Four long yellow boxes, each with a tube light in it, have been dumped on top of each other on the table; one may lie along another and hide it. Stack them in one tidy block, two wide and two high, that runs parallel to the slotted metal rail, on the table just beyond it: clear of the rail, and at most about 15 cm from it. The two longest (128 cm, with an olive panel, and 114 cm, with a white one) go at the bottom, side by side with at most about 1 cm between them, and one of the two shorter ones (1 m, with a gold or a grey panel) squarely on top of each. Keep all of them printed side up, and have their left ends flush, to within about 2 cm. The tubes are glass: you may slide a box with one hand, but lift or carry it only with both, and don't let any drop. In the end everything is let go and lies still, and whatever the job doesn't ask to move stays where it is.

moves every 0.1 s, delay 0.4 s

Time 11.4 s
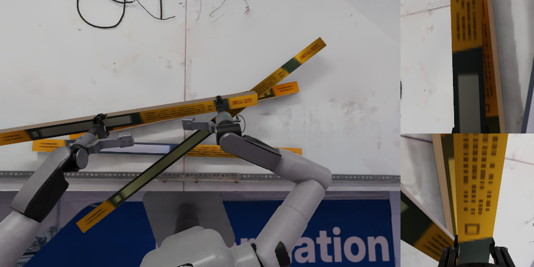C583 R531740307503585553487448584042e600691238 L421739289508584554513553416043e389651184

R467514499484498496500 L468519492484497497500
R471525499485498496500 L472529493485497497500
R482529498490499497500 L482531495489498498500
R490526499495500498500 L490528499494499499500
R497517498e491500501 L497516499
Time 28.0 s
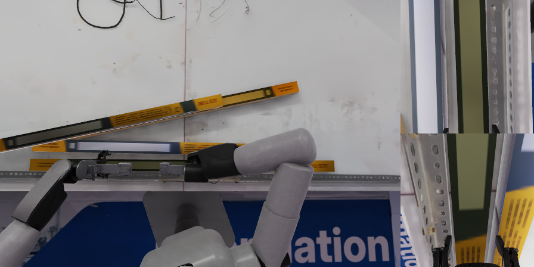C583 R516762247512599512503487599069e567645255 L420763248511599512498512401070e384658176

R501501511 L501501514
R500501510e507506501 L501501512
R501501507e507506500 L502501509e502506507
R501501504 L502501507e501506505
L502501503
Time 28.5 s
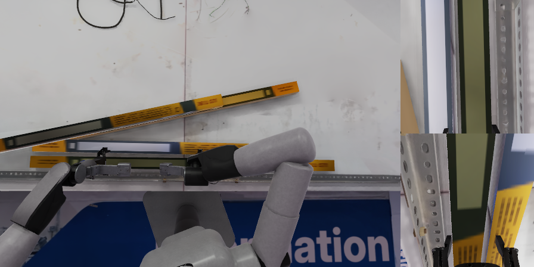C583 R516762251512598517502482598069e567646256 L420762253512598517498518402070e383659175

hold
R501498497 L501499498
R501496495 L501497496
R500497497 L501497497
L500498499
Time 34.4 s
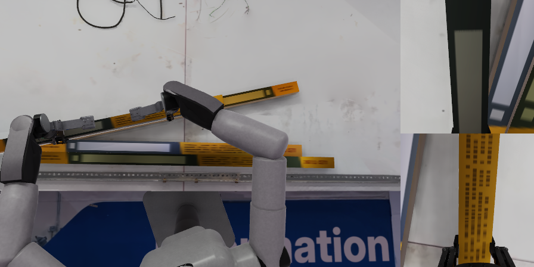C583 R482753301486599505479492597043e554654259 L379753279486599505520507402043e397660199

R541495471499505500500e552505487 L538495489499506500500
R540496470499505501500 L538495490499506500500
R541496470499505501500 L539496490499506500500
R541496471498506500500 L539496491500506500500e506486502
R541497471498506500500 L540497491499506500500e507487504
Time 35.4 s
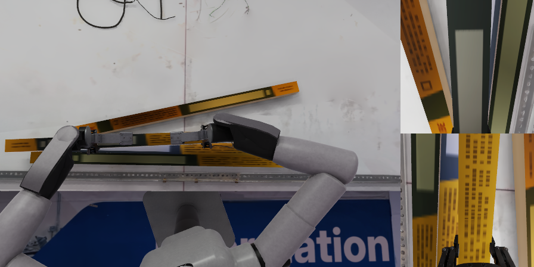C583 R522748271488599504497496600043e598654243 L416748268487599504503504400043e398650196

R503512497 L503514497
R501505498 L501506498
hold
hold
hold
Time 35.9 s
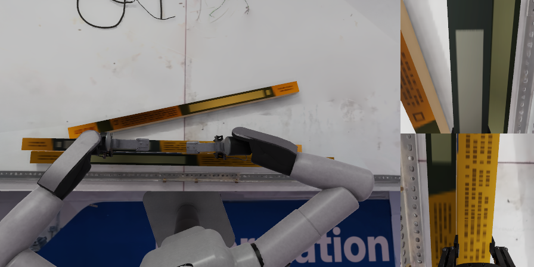C583 R531752264487599504502496600042e609659234 L426752266487599504498503400043e400650199

hold
R500501500 L500502499
R500503500 L500504499
R500504500 L500504499499501500500
R500504499499500500500 L500504499
R500503500 L500504499
R500504500 L501504499
R500504500 L501504499e504499504
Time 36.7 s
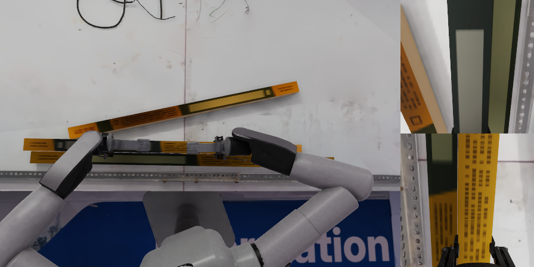C583 R531754264487599503502497600042e609659234 L426754266487599503498503400043e400651199

R500504500 L501505500e504499504
R500504500 L500504500
R500504500 L500503500
R500504500 L501503499
R500504500 L501504499
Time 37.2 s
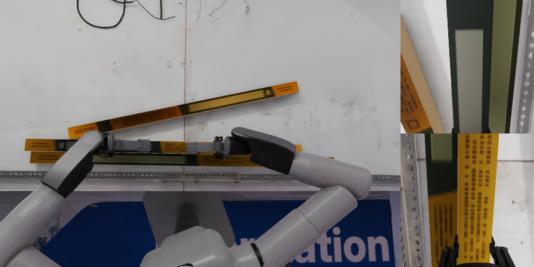C583 R531756264487599502502498600042e609659235 L426756266487599503498502400043e400652200

R501504500 L501504499
R500500500 L500500500
R500500500 L500500500
hold
hold
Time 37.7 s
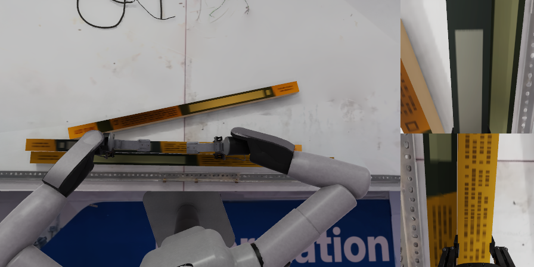C583 R531757264487599503502498600042e608660236 L426757266487599503498502400043e401652201

R500500500500500500528 L500500500500500500528
R500500500500500500528 L500500500500500500528
R500500500500500500519 L501500500500500500520
hold
hold
hold
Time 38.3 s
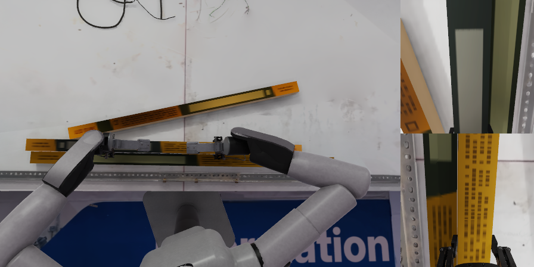C583 R531757264487599502502498600058e608660236 L425757266487599503498502400058e401652201

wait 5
R500485500 L500488500
R500469501 L500476500
R501462519506498501500 L502468507501499499500
R502463536511496502500 L505466512501498497500
R505482549511495501500 L516481529501494493500
R507500557511494500500 L525496543501490490500
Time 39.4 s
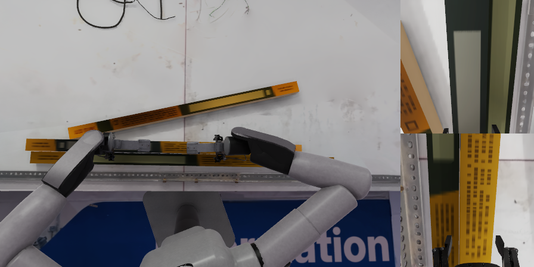C583 R532754263487599501502499600069e609659235 L426755266487599502498502400070e401651201

R510512557506494497500e486505517 L530508547500489489500
R510517554501494495500e479507524 L530511547500489489500
R509520554495495493500 L526512540500491490500
R510519555491494491500 L521513533500492491500
R508515551490494491500 L510517517500495495500
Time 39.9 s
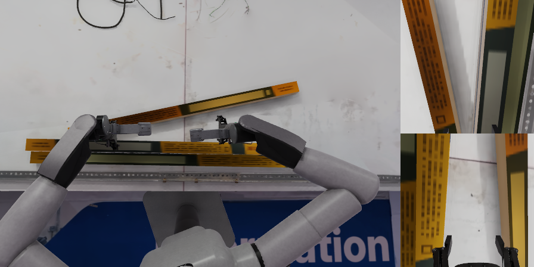C583 R534744285486598517492482598069e607655235 L434745278498600502508502400070e406651205

R508514544490496491500 L503521505e509510506
R504510524494498495500 L500514499e505503503
R502505508 L498505499
R501503499
hold
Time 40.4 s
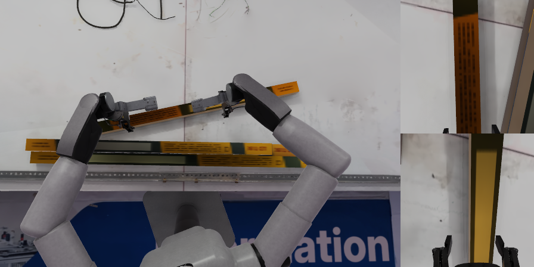C583 R539752311497600504480496598069e590656250 L444752293512599503521500402070e418662215

hold
hold
hold
hold
R500509499 L499509501
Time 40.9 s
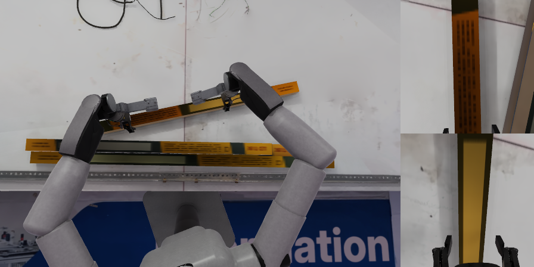C583 R539753315500600500479500598069e582657254 L444754293512599503521500402070e419663216

R500518498 L499518502500501501500
R500522498 L500523499
R500520499 L501522498
R499516500 L500518498
R499514500 L500515498
R499507500500500500494 L500509499500500500494
R500502500500500500494 L500505499500500500494
R499500500500500500488 L500502499500500500488
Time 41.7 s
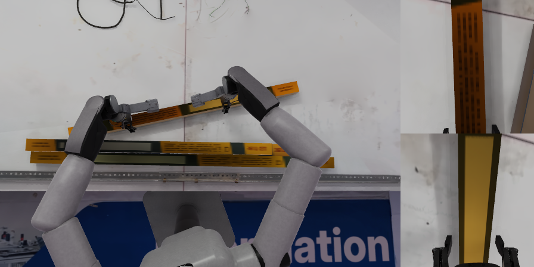C583 R540762314500600500479500598069e581661255 L444761294511599503520501402070e421667217

R499500500500500500488 L500502499500500500488
R500500500500500500488 L500502499500500500488
R500499501500500500488 L500501499500500500488
R500500501500500500488 L500501499500500500488
R500500500500500500488 L500500500500500500488
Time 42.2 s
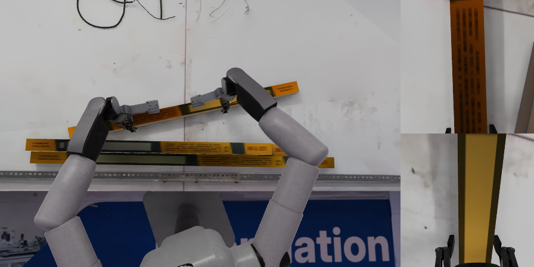C583 R539764314500600500479500598058e581662255 L444764294511599503520501402059e421668217

R500500500500500500488 L500500500500500500488
R500500500500500500488 L500500500500500500488
R500500500500500500488 L500500500500500500488
R500500500500500500494 L500500500500500500494
R500500500500500500494 L500500500500500500494
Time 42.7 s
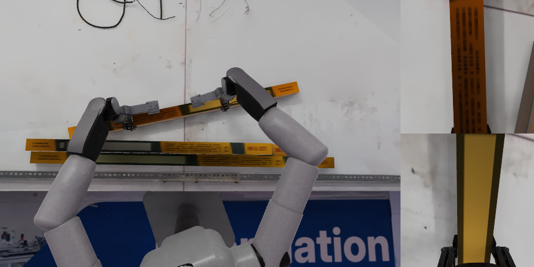C583 R539764314500600500479500598045e580662255 L444764294511599503520501402044e421669217

R500500500500500500494 L500500500500500500494
R500500500500500500504 L500500500500500500504
hold
hold
R500488504 L500488503
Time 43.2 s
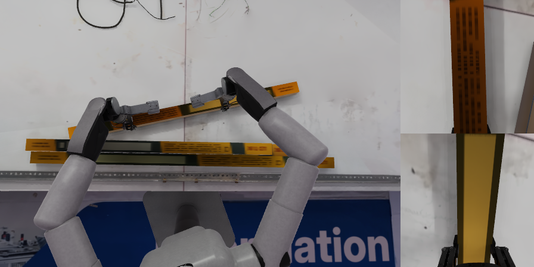C583 R539764314500600500479500598044e581662255 L444764294511599503520501402043e421668217

R500476507 L500476507
R498458507 L498458508
R497449503 L497449504
R491452487501502500500 L490451492501502500500
R486460473501503500500 L484459483501503500500
R481471462501503501500 L479471475500504500500
R479478458501504501500 L477479472500504500500
R477486455500504501500 L475487469500504500500
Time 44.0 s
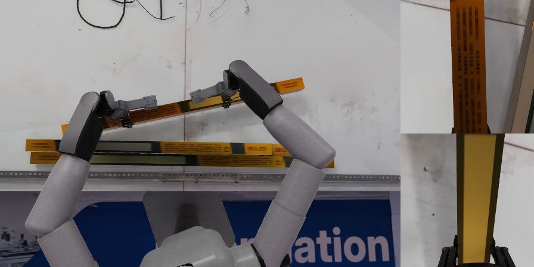C583 R538747313501600499480501598044e583655253 L442747293511599503520500402043e417659214

R477490455500503501500 L475490469500505500500
R477492454500503500500 L476493469500505500500e479481472
R477493453500504500500 L476494469500505500500e481482471
R476494453500504501500 L475494468500504500500
R477495454500503501500 L476494468500504500500
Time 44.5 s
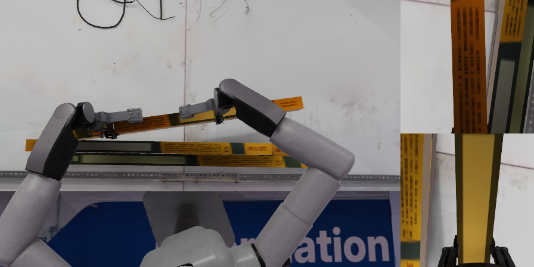C583 R529739294500600499488501599043e589649248 L432738281511599501513500401043e405649204

R477498453500503500500 L477496468500505499500
R477499453500503500500 L477498468500505499500
R479502453501503499500 L479503469500504499500
R479505453502504498500e472477504 L479506469500504500500
R484520463502503498500e471489508 L485520476500503500500
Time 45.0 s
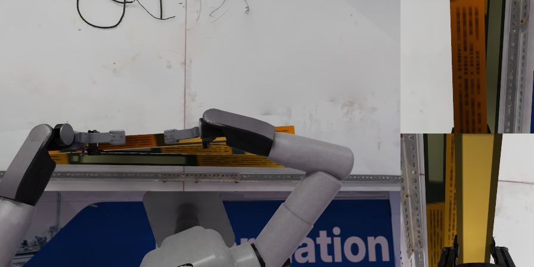C583 R517736271499600498496501600043e590649248 L419736265511599500505500400043e395644190

R489533474e470496510 L490531484
R497534486 L498533490e493521499
R501527494 L501527496e495521502
R502515498 L502515499
R501506499e495496500 L502505500
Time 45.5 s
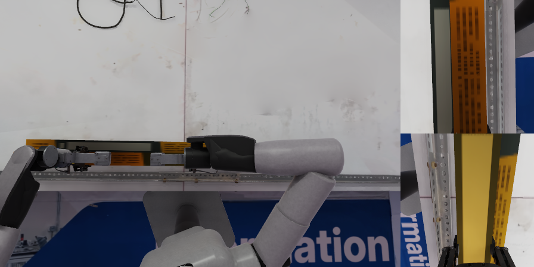C583 R506743250499600500503500600043e579641251 L408743252510599500498500400044e387646178

Re496494499
L501499502
L501499502
hold
hold
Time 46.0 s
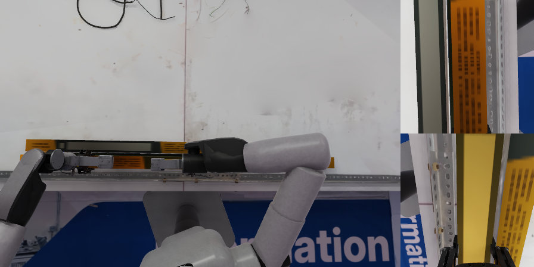C583 R506750248500600499502501600044e574642253 L408751250511599499498499400045e386651178

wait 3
R500501500499500500500 L501501500499501500500
R501503499498500500500 L501502500
R501504499 L502504499498501500500
R501504499498501500500e497496499 L502504499
R501504500e496495499 L501504499
R500503502 L500504499
R500503501 L500504499
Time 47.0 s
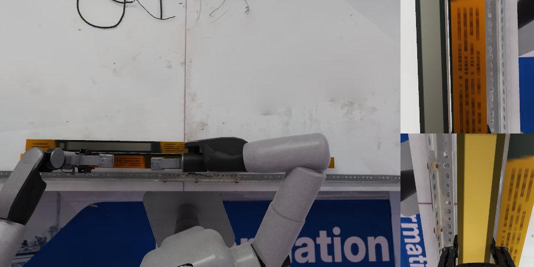C583 R506751248500600498502502600044e573642253 L408751251511599499498499400044e386651178

R500503501 L500504499
R500504501 L500504499
R499505501 L499505498
R499505500 L499505498
R500505500 L500505498
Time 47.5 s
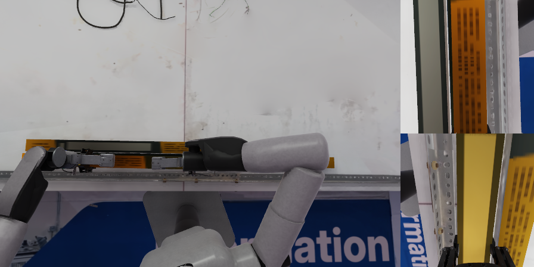C583 R507752248500600497503503600043e572641253 L408752251511599498497498400044e387652180

R500504500 L500505498
R500505500 L500505499e499507500
R500505500 L500505499e499507500
R500500500 L500500500
R500500500 L500500500
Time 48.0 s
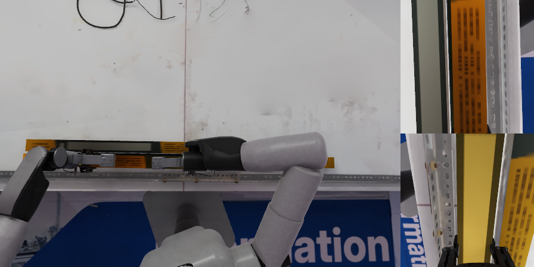C583 R506754248500600497503503600043e572642253 L408754251511599498497498400044e387652180

R501499500
hold
R500500500500500500514 L500501499500500500514
R500500500500500500509 L500501499500500500509
R500501500500500500505 L500501499500500500505
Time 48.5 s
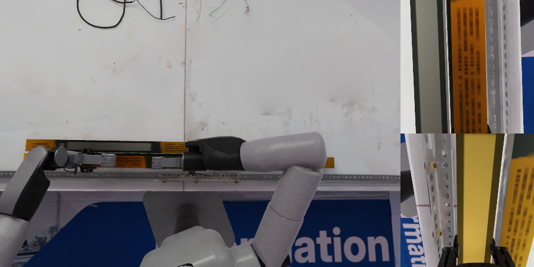C583 R506754248500600497503503600043e572642253 L408755251511599498497498400044e386654180

hold
hold
hold
hold
hold
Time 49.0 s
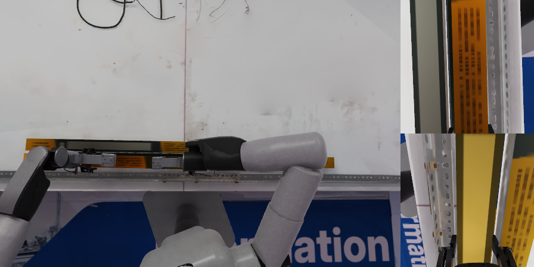C583 R506754248500600497503503600052e572641253 L409755251511599498497498400053e386654179

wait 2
R500495500 L499495500
R500490500501500500500 L500491500501500500500
R500490501508500500500 L500490502508500500500
R500493502514500500500 L500492502514500500500
R500495500516499500500 L500494500515500499500
R500496500516499500500 L501495499514501499500
R501498499509499499517 L501496499508500499518
R501499498502499499517e502506503 L501497499502500499518e497508490
R500499504500499500512e509511503 L500497505501500500512e499507499
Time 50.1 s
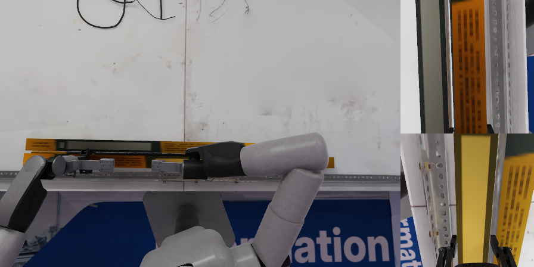C583 R506752249500599510504490599052e571639252 L408752252511599511497511401053e384654173

R500500505 L501499507
R500499508 L500499509
R500499510 L500499511
R500499509 L500499510
R500499508 L501499508
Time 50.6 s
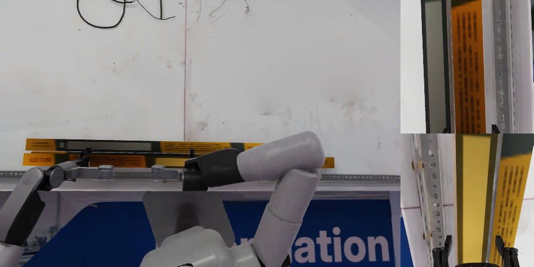C583 R507751250500598521503479598069e569639253 L408751252512597520497521402070e381656166

R500499504 L501499505
R500499502 L501499502
R500497498 L500497499
R500495496 L500495497
R500496497 L500495499
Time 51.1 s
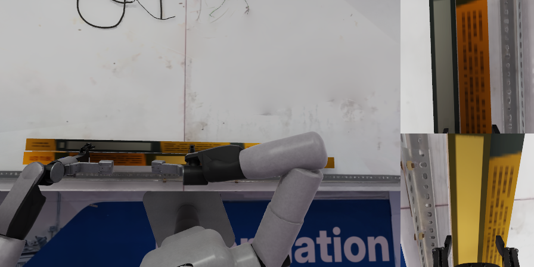C583 R507751254500598521503479598069e570640253 L408751256512597520497521402070e382656168

R500498500 L500497500
L500498501
L500498501
L500498501
L500498501
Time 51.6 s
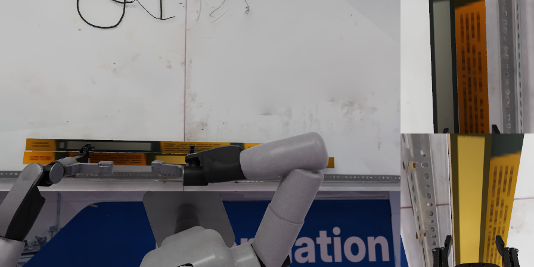C583 R507750253500598520503480598069e571639252 L409750255512597520497521402070e382656168

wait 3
R499487500 L500488501
R500476500 L500476501
R498465509 L493465504
R498462517 L486461506
R497465525 L480465509
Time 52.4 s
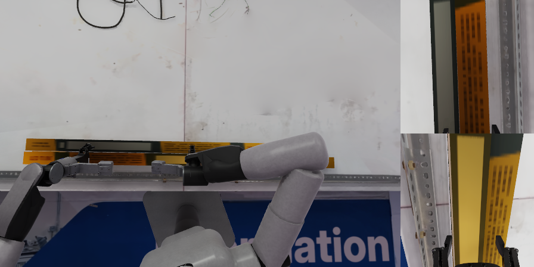C583 R507749253501598520503480598069e571639252 L409749255512597520497520402070e382656167

R498471527e508485488 L478471509
R498484516e501487491 L486484505
R499493509 L495494503
hold
hold
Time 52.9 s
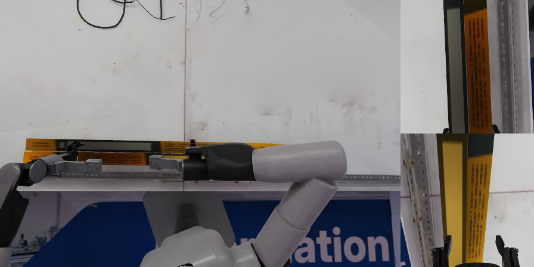C583 R507734259501598520502480598069e577634248 L403734257512597520496520402070e382652165

hold
hold
hold
hold
hold
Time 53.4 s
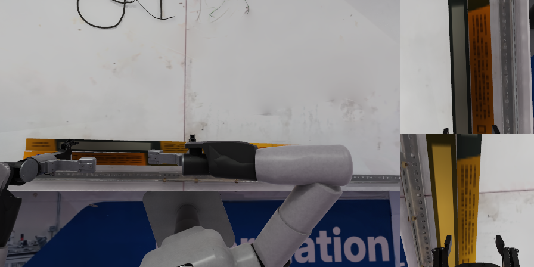C583 R507731262500598521503479598069e578631246 L401731258512597520497521402070e382651165

hold
hold
hold
hold
hold
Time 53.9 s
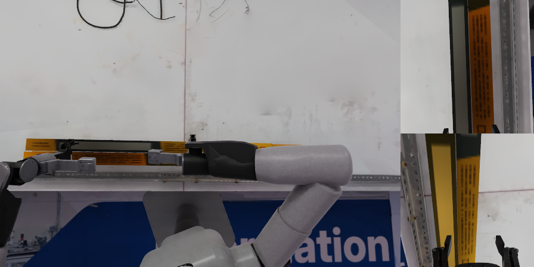C583 R507731262500598521503479598069e578631246 L401731258512597520497521402070e382651165

hold
hold
hold
hold
hold
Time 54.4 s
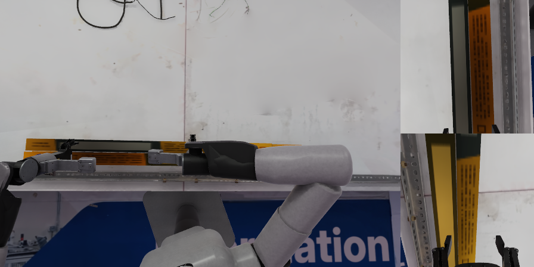C583 R507731262500598521503479598069e578631246 L401731258512597520497521402070e382651165

done
